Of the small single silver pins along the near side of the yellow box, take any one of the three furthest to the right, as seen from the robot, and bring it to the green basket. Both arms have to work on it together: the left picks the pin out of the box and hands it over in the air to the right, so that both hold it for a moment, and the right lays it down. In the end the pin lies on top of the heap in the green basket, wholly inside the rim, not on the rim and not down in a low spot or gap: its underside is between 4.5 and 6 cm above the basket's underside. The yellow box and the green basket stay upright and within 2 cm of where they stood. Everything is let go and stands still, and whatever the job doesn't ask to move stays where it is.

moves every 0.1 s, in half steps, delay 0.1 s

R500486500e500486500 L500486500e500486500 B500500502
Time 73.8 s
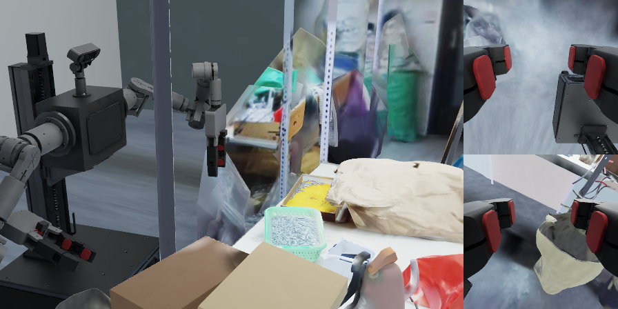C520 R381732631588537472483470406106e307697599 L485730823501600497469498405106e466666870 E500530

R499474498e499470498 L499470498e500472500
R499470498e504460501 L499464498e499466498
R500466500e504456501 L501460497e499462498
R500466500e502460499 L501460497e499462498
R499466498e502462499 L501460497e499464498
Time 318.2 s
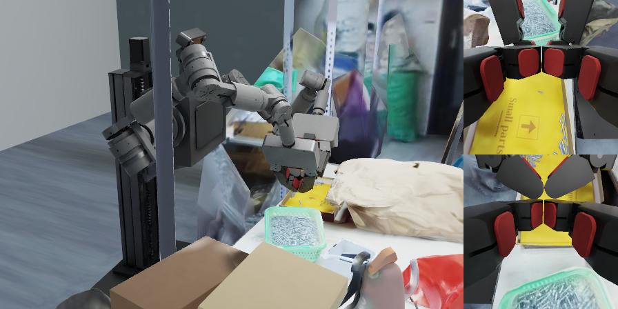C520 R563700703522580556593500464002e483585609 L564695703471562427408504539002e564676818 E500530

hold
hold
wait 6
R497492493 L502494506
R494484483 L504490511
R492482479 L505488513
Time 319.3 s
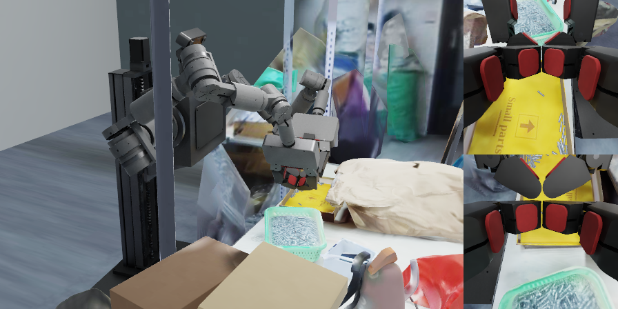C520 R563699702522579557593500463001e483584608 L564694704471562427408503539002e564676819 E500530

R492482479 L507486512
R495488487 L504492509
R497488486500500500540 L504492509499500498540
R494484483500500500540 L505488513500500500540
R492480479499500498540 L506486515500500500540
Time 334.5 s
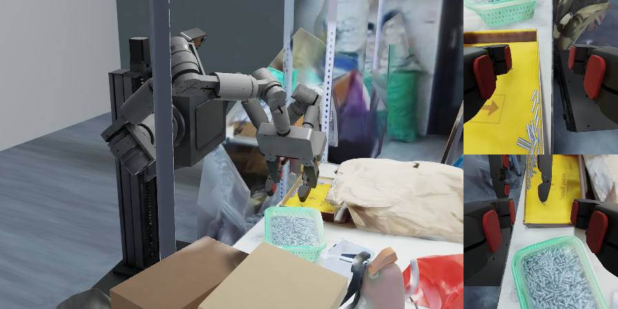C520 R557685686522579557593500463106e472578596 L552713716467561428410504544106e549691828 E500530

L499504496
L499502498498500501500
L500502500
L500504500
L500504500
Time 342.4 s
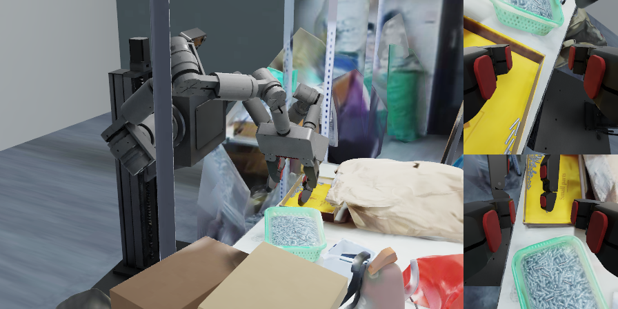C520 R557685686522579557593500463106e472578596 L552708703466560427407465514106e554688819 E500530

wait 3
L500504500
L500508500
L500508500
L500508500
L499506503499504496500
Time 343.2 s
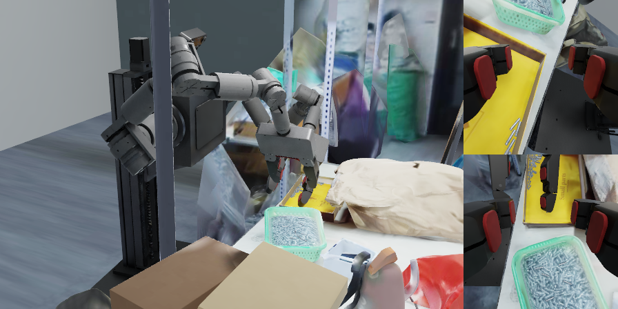C520 R557685686522579557593500463106e472578596 L552709703467559427407466515106e553689819 E500530

L499506503496508495500
L501508502495512493500
L501506504495512491500
L501508504493514492500
L503508501490516491500
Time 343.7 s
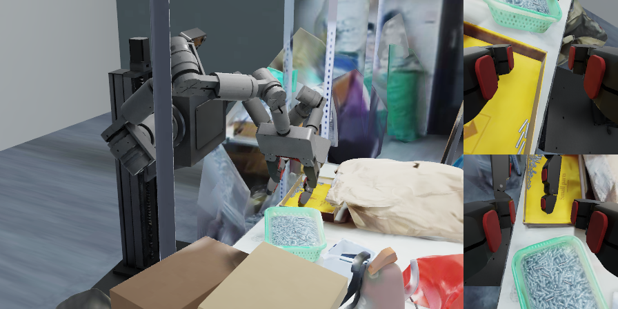C520 R557685686522579557593500463106e472578596 L552710703463558427407474526106e553689819 E500530

L504508500490516491500
L506508500490518491500
L508510499489518489500
L508510499489518489500
L508510499488516490500
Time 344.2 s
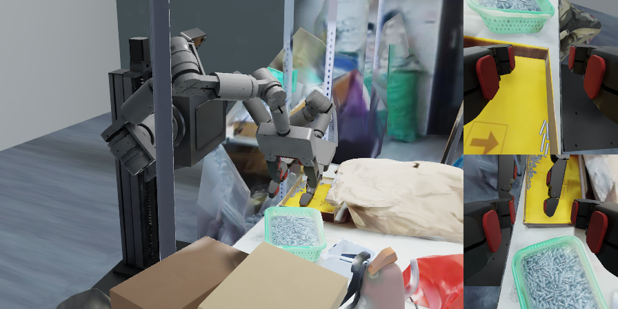C520 R557685686522579557593500463106e472578596 L554712703457554428411487544106e555687817 E500530

L510510498488516492500
L509510496490516491500
L510508498490516491500
L508508499491514493500
L506508500493512494500
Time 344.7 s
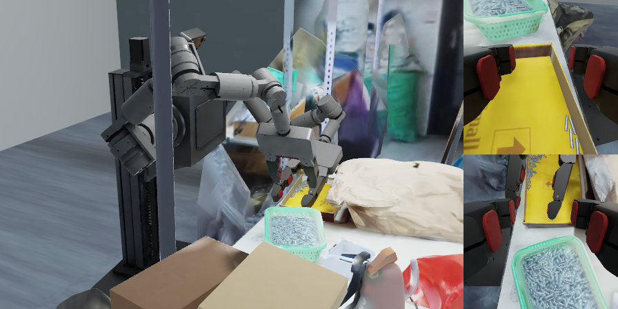C520 R557685686522579557593500463106e472578596 L556714702451551429418500557106e557684814 E500530

L506508500493510494500
L505508502496508495500
L503504503
L503498501
L501492502
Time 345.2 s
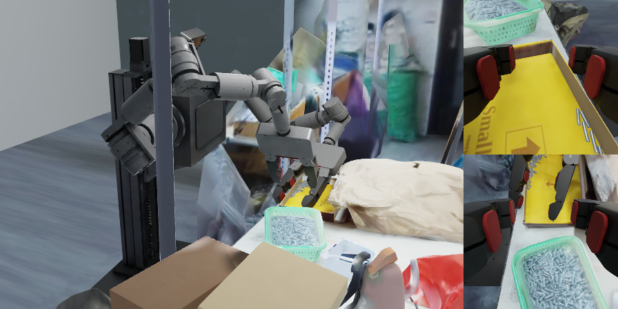C520 R557685686522579557593500463106e472578596 L557715702448550431422505562106e559682813 E500530

L500486500
L503478503498496501500
L505474507498492501500
L505474507498490501500
L511478502495488504500
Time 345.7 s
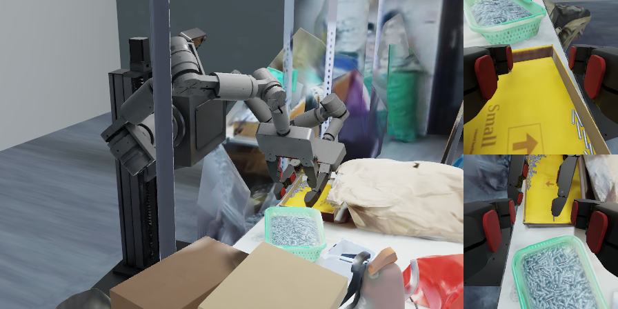C520 R557685686522579557593500463106e472578596 L558710703451550428419504558106e558683815 E500530

L520482497493486505500
L521482494493484505500
L517484494495486504500
L509492496496492501500
hold
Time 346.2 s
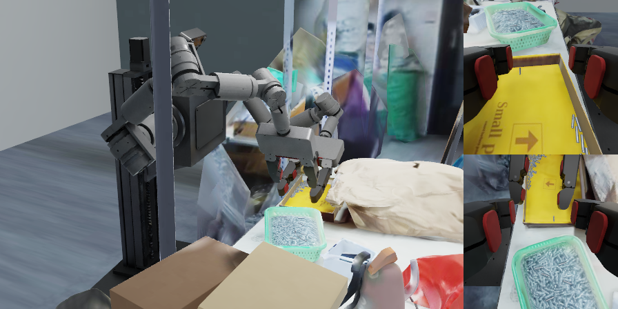C520 R557685686522579557593500463106e472578596 L562706702458544421412504548106e554687819 E500530

hold
hold
hold
L501502497489496504500
L500502496480492510500
L503504492475490512500
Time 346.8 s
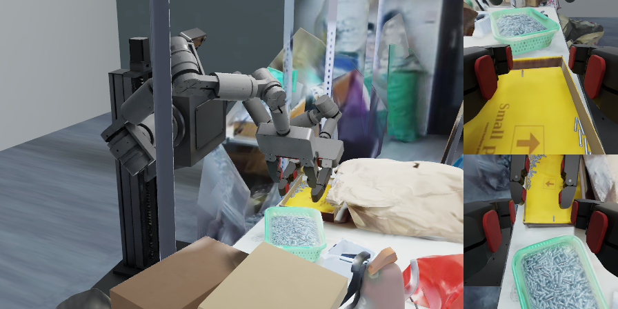C520 R557685686522579557593500463106e471578596 L563707702460538417411505545106e550691819 E500530

L506504489475490512500
L513506484476492511500
L516506481480492510500
L512504487486494508500
L513504489491496504500
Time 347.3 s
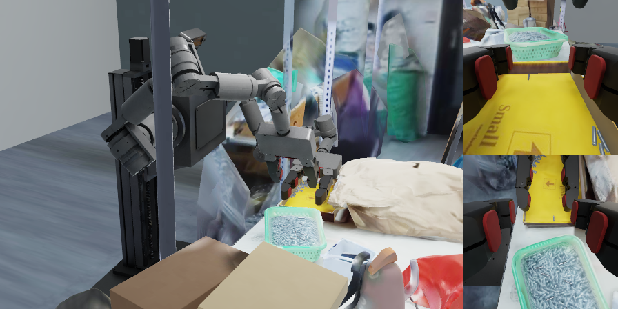C520 R557685686522579557593500463106e471578596 L566708698464517408408505538106e542698819 E500530

L514504486
L514502486496498501500
L515502488495498504500
L510502492
L506506493
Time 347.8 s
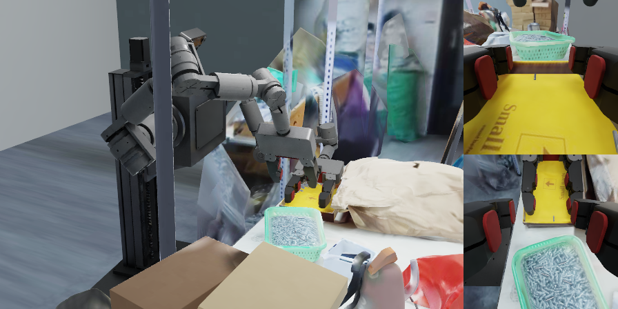C520 R557685686522579557593500463106e471578596 L569709695465513407407504536106e542698817 E500530

L504510494
L502512495
L502510495
L502508495
L503508497
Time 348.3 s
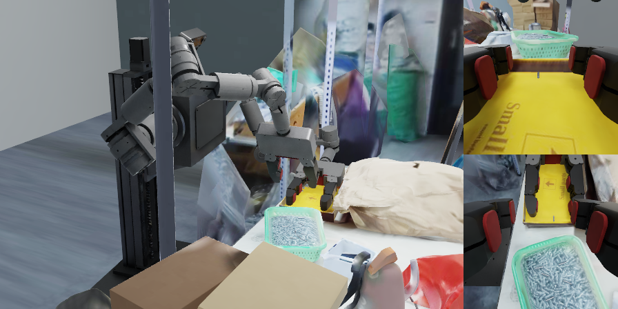C520 R557685686522579557593500463106e472578596 L570711694465513407407505536106e542697816 E500530

L503508497
L503508497
L501504497
L499504498
L500506500
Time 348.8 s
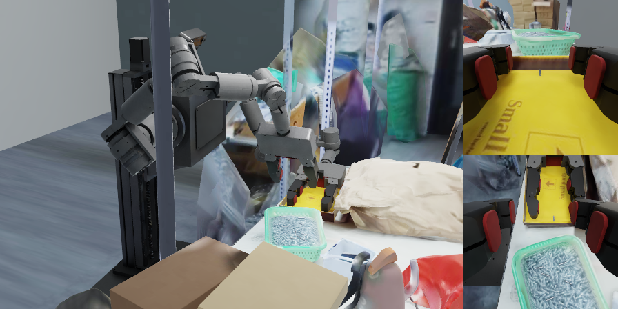C520 R557685686522579557593500463106e472578596 L570713693465513407407505536106e543697815 E500530

L500506500
L499504498
L499506498
L499506498
L500506500
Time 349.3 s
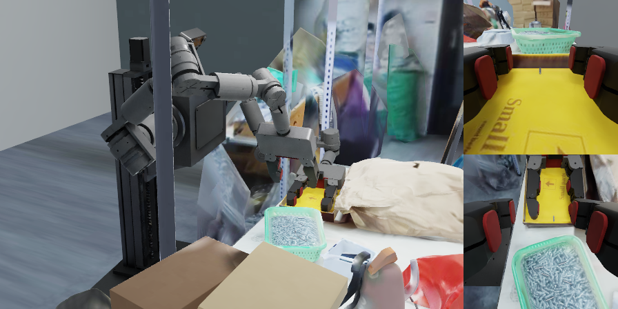C520 R557685686522579557593500463106e472578596 L570714693465513407407505536106e543697815 E500530

L502504499
L499504498
L499504498
L499506498
L499506498
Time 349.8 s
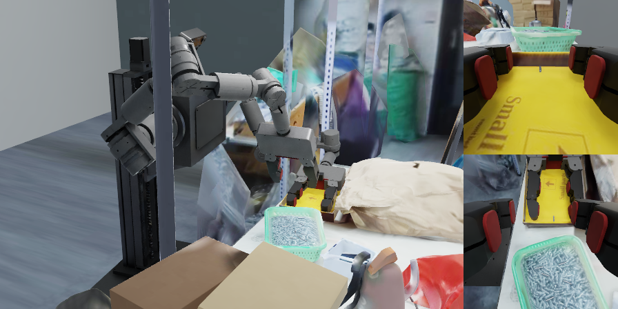C520 R557685686522579557593500463106e472578596 L570715693465513407407505536106e543697814 E500530

L499504498
hold
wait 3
L500504500500500500460
L499508498500500500460
L499508498500500500460
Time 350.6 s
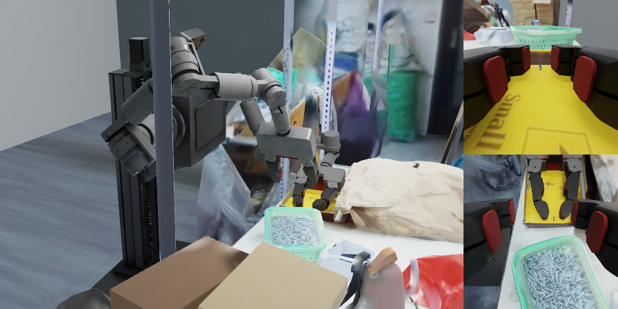C520 R557685686522579557593500463106e472578596 L570717692465513407407505536071e543697814 E500530

L500506500500500500460
L500506500500500500496
L500504500500500500481
hold
hold
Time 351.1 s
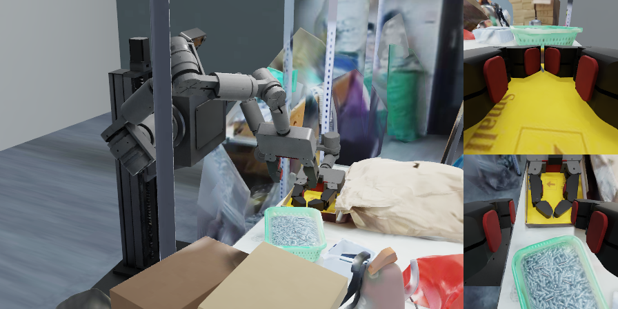C520 R557685686522579557593500463106e472578596 L570717692465512407407505536002e543697814 E500530

hold
hold
hold
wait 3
L500494500
L500488500
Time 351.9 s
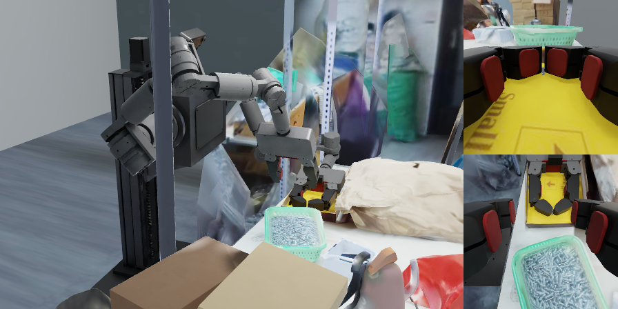C520 R557685686522579557593500463106e472578596 L570717692465512407407504536002e543697814 E500530

L499484503
L496482506
L492482514
L490484519
L494492511
